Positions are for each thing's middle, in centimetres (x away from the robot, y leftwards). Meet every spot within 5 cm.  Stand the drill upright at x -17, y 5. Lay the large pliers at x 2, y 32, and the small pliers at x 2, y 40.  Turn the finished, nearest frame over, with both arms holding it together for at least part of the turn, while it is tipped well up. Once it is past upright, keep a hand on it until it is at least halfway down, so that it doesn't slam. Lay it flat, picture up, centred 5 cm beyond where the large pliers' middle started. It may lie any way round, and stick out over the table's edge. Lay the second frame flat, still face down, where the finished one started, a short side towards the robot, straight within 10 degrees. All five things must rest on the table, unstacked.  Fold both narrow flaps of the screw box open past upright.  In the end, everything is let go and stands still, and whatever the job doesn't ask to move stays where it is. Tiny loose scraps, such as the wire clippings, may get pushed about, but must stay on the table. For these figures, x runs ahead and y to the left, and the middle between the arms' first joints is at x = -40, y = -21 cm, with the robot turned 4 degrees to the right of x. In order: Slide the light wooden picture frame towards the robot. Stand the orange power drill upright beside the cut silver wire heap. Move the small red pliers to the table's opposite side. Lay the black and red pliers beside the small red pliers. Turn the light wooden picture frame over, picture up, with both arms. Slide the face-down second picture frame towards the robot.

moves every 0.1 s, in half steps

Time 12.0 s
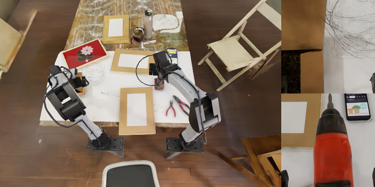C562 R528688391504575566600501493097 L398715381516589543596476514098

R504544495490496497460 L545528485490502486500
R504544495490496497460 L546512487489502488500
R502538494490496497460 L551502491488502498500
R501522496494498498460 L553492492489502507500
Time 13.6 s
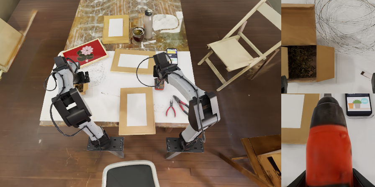C562 R529692390505577564600499494047 L399701380497592540598496518098

R500368527533506508490 L370522474489508509500
R501360523531506508490 L374528473487510507500
R502352521529506507490 L404524465487508502500
R501346523529506507490 L430518457488504498500
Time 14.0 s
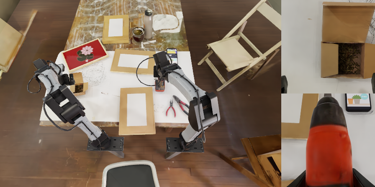C562 R529691388505580560600497495047 L378700375491592537598501520098

R498348527529504507490 L479512428485494495500
R497356529527504507490 L509506404483484493500
R497376529525504506490 L538498374482474490500
R498394525523506505490 L547486351480464491500
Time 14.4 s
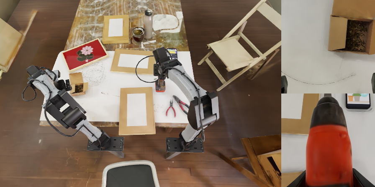C562 R529687387505583556600496497047 L378699363492594532596499526098

R498408525523506505490 L546486342478458491500
R498414525523506505490 L546492341476454490500
R499404529529506507490 L549500339475454488500
R500394532532506506490 L548500341475454488500
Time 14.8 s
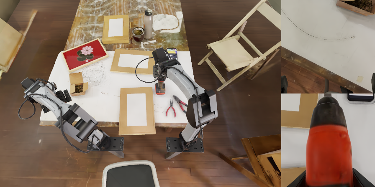C562 R528691386505586551600495498047 L386691335488597522586498551098

R500392532534506506490 L543500356476460488500
R502390532534508506490 L538504372478464489500
R502390532534508506490 L532512405480476490500
R502390532534508506490 L526518431483484488500
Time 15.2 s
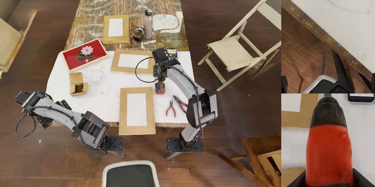C562 R528690386505586552600496498047 L391687316486598514574501567098

R503396530532508506490 L519522460485494489500
R503408524528506505490 L515526473487498489500
R504426514522506505490 L514526481488500490500
R502446507516504503490 L514526483489500488500
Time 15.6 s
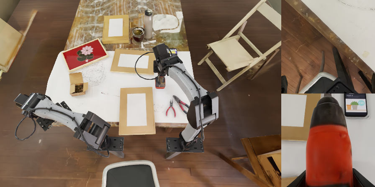C562 R529681389505580560600497495047 L391687314486598513573501569098

R501466503510502503490 L514526483489500488500
R500488500 L514526483489500488500
L510522488492500491500
R496506501 L504514493494502494500
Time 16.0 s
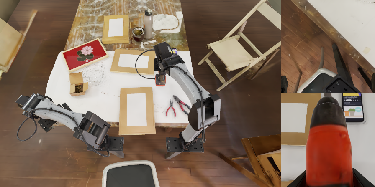C562 R529677390505578562600498494047 L393689313489599510572501569098

R496506501 L503510497
R497506501 L501506498
R497506501
R497506501
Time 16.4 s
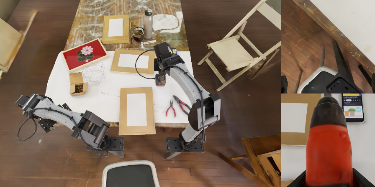C562 R529677390505578562600498494047 L393690312491599508573501568098

R497506501
R497506501
R498506499
R498504499
R498506499
R498506499
R500504500
R493504496500496500490
R483504493500492500490
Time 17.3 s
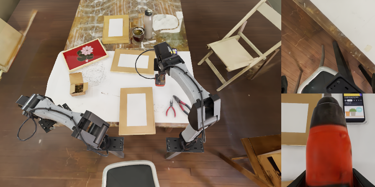C562 R529677390504578563600499495047 L393690312491599508573501568098

R462502480498480499490
R439504466498468499490
R409502448498452499490
R389500433498440499490
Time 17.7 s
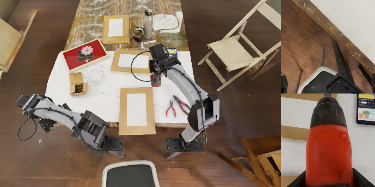C562 R519677387495577563600499509047 L393690312491599508573501568098

R380500422496434499490
R379498420496430499490
R378498422498430499490
R378498422498428499490
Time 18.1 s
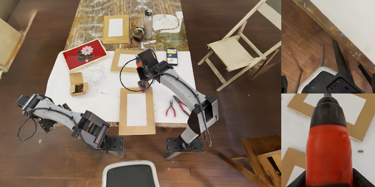C562 R499676377475578557591499542047 L393690312491599508573501568098

R375494423500428500490
R372490426499426502490
R367488431499426502490
R362490433497424501490
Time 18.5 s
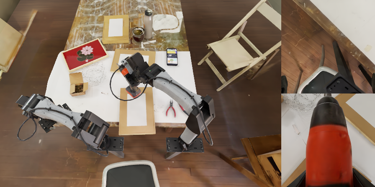C562 R481673367457577547572498570047 L393690312491599508573501568098

R362500427496424501490
R363506423494422500490
R362506419493422502490
R363502417494420505490
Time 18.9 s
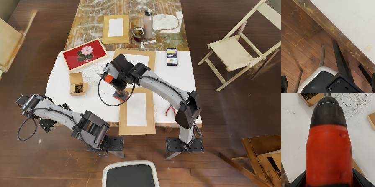C562 R461673359446579529544497590047 L393690312491599508573501568098

R368498419494424505490
R375496418494426505490
R389510425492434506490
R402526433491442508490
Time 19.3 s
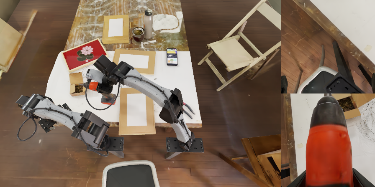C562 R442673351440579512515496599047 L393690312491599508573501568098

R428550444490456505490
R446570452489468503490
R464568461489478503490
R476566463487482502490
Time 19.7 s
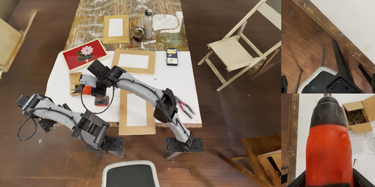C562 R434679350436577509506493600047 L393690312491599508573501568098

R492560460482484496490
R497546457483484495490
R496530459484484499490
R496528461484484499490
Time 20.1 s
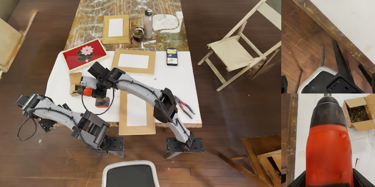C562 R434682350437578508506494600047 L393690312491599508573501568098

R496528461484484499490
R496526461484484499490
R495524463485486500490
R495518469487488500490
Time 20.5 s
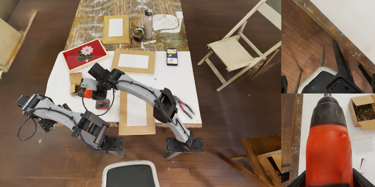C562 R433685347438578503502497600047 L393690312491599508573501568098

R495512477489492501490
R495504488493494502490
R499500496
hold
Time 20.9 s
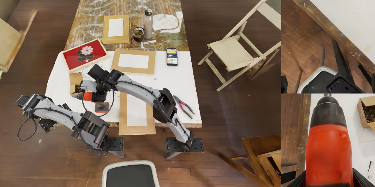C562 R433686344437578498498501600047 L393690312491599508573501568098

hold
hold
hold
R501500504
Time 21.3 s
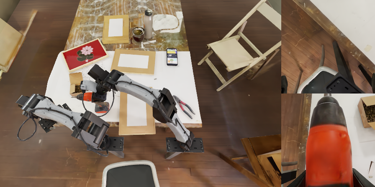C562 R433686344437578498498501600047 L393690312491599508573501568098

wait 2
R499496502
R499496502
R500496500
R498504499
R496514501
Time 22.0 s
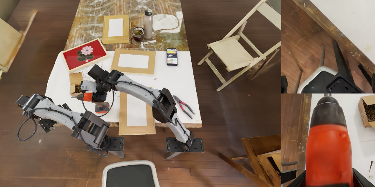C562 R432686344437578498498501600047 L393690312491599508573501568098

R487522500
R480530496
R484536497
R487536494
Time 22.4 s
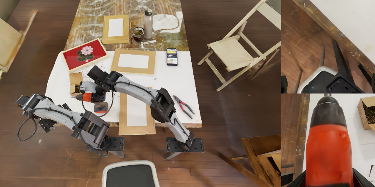C562 R430689345437577498498501600047 L393690312491599508573501568098

R498544493499502491490
R506552494498504487490
R514572494496506480490
R522590496493508475490
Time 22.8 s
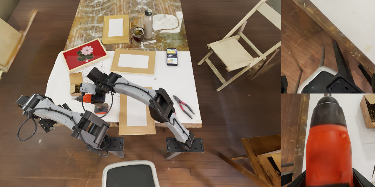C562 R430692345438578497497501600047 L393690312491599508573501568098

R525596495494508473514
R527602496493508470509
R525594495494508473532
R522586496493506475523
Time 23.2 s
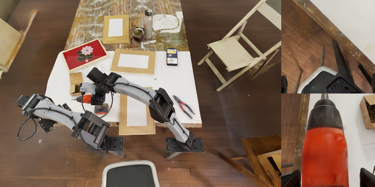C562 R430692345437578498497501600074 L393690312491599508573501568098

R520580496495506477521
R518572497496506480511
R520552498495506482505
R524534497497506484500
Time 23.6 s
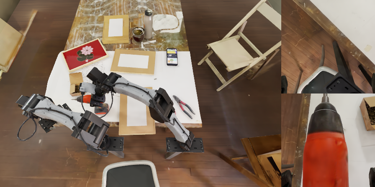C562 R429691345436577497497501600089 L393690312491599508573501568098

R536500499498506485500
R547466502498506487500
R555428507502506492500
R557404512505506497500
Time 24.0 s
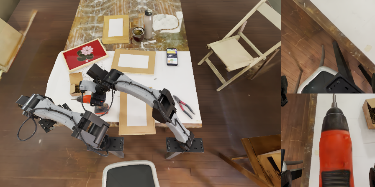C562 R433681342437577495496503600089 L393690312491599508573501568098

R562410517506506495500
R561426519504506493500
R547460517503506490500
R534486517503504490500
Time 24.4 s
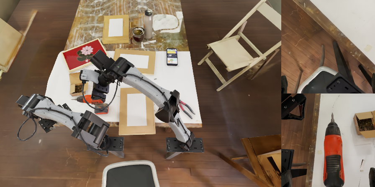C562 R440662342433574497496501600089 L393690312491599508573501568098

R524518516500504487500
R520540517499506483500
R518552516498508480500
R517552518498508480500
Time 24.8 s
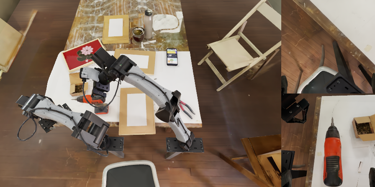C562 R441657342430572497495499600089 L393690312491599508573501568098

R518554516498508480500
R518552516498508480500
R516552516498508480500
R510540516498506485500
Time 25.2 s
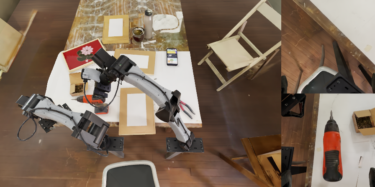C562 R442660343433575497496500600089 L393690312491599508573501568098

R505530512499504489500
R499524508500502494500
R496522505
R495520503
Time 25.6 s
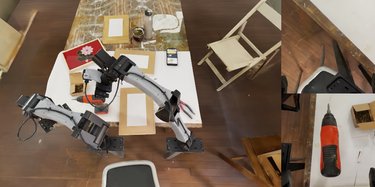C562 R444662344437577499498500600089 L393690312491599508573501568098

R493510502
R494506500
R496504501
hold
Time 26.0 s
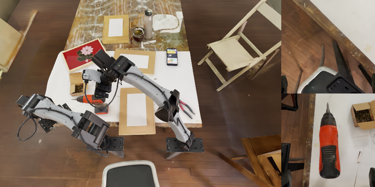C562 R443664344437578499498500600089 L393690312491599508573501568098

hold
hold
hold
hold
hold
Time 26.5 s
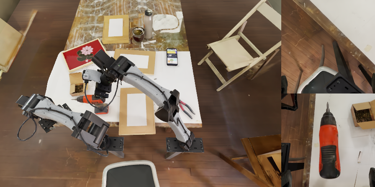C562 R443664344437578499498500600089 L393690312491599508573501568098

R499496497
R501496498
R515492517499506502500 L494488519501504503496
R530490537500512500500 L490478537505508506500
R571480575500526500500 L484456579507516511493
R603466604502538501500 L477432612514522517495
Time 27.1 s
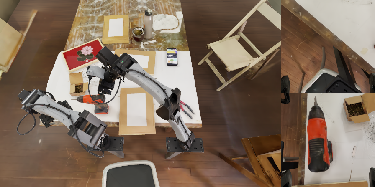C562 R449666353439579503506502600089 L392687320490599510578502562091

R648452622504552501495 L492420646517526518492
R674436626508560502495 L510418661520528517494
R695430614510566503495 L540422666521530513492
R703436602510568501500 L562426662520528510495
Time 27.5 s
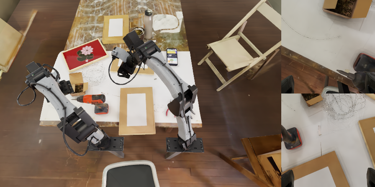C562 R478661375444579523538500592083 L396676347486596522590504543081

R711448581507568498500 L589432650521528507493
R717454569507570498500 L607438639520526504495
R725460544507572498500 L627444616518526504492
R729460526507574498500 L642450602516526501494
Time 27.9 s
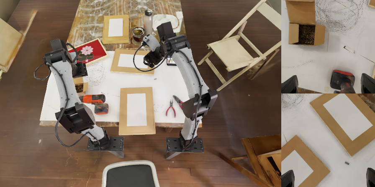C562 R515657387459580543570498571083 L416668371490594533598503522072

R729460499508576496494 L657460575513526500492
R728464482506576495494 L665468554511526499494
R724470453506578495495 L672478525507526498492
R722476436506580495500 L674484507506524500495
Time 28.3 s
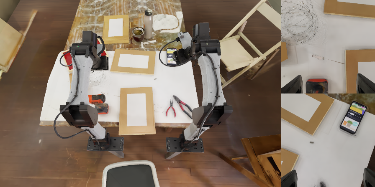C562 R554654384482580557593495536076 L447665379499593537600501500062

R712482407504582495500 L673494492504520499493
R703484390504584493500 L671502485504518499495
R687490366504588493500 L667514475504510499492
R673494349504590493500 L667524471504506499494
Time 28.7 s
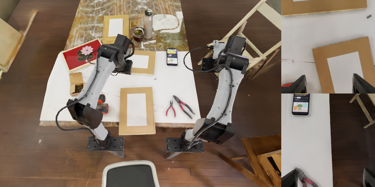C562 R588654365512580559599493489076 L479667374506593537598501482053

R652502326504594493500 L663542463
R635506312502596492500 L656558457502490501500
R600510316501590492500 L645576452501484503500
R574512324501584492500 L640584450504480501500
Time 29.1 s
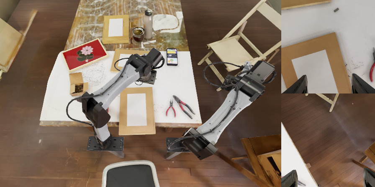C562 R610656335542579545581490442076 L508678365507593536597502477051

R543512363500566494500 L630598447504478501500
R526508397500550494500 L624606447506478500500
R511502445501530496500 L612622450506480500500
R505498470501518496500 L604632451508482501500
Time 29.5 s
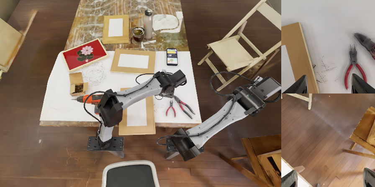C562 R614658320552578533565489425076 L531697355506592538598502480051

R502496486501510496500 L581632456506484502500
R502494488501508496500 L565630462506486502500
R501492490501508496500 L541600475506488502500
R499492489501508496500 L526576485506490502500
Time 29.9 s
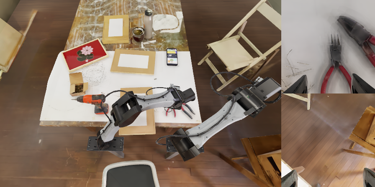C562 R614658320553578533563489423076 L542717347504592538599503483051

R501492492501506496500 L511538497506492500500
R499496496 L506516502506492500500
L503504505506494500500
L503504503504496499500
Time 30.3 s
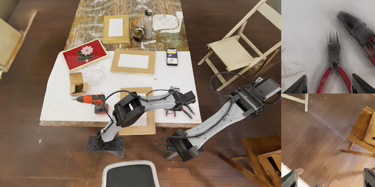C562 R614658319555577532561488422076 L542720347503592539599503486051

L503504503
L503504503
L502504501
L502504501
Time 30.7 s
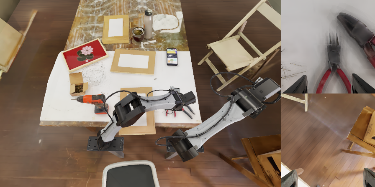C562 R614658319555577531561488422076 L543720347503591540599503487051

hold
hold
hold
hold
L503508503
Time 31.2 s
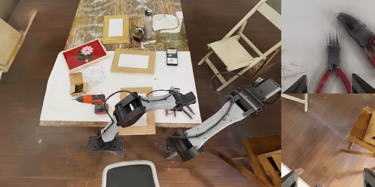C562 R614658319555577531561488422076 L543721347503591541599503487051

L506516508
L508534515499498502500
L508546521
L507548523
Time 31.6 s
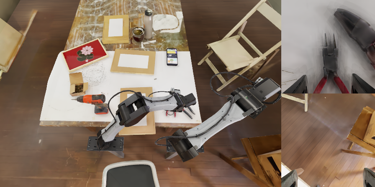C562 R614658319555577531561488422076 L544726348502591541599504487051

L507538523
L502524521
L496522520
L493518515
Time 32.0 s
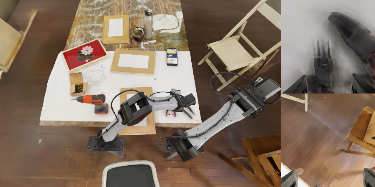C562 R614658319555577531561488422076 L547731350504591542599501488051

L489518509
L487518507
L487518507
L487518507
L487518507
